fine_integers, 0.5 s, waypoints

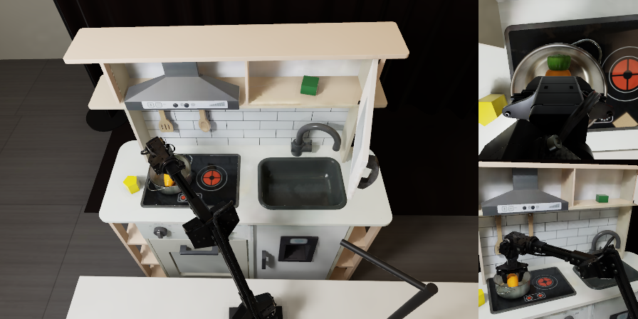R 387 226 46, 26 -2 -97, -12 -99 -1, 36. Camera -199 8 831, 62 2 -79, -1 -100 -4
38672,22618,4609,31080,-1906,4057,3566

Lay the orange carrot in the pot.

38655,22619,4094,31036,-1904,4363,2296
